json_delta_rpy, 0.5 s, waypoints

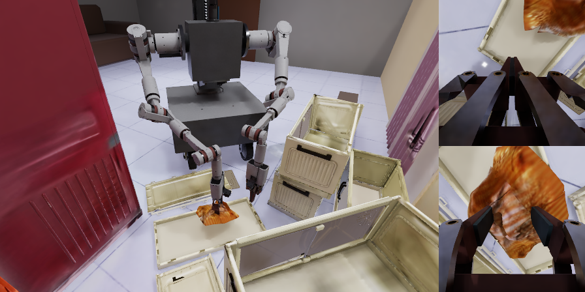R 609 -123 138, 1 3 -100, 89 -46 -1, 49. L 615 30 167, 6 -7 -100, -80 -61 0, 0. Camera 1217 -275 906, -80 20 -56, 25 97 0

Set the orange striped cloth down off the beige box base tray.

{"right": {"position": {"x": 1.7, "y": -1.5, "z": 22.6}, "rotation": {"roll": 0.2, "pitch": -0.2, "yaw": -0.2}, "grip": 0.54}, "left": {"rotation": {"roll": 0.0, "pitch": 0.1, "yaw": -0.1}}}
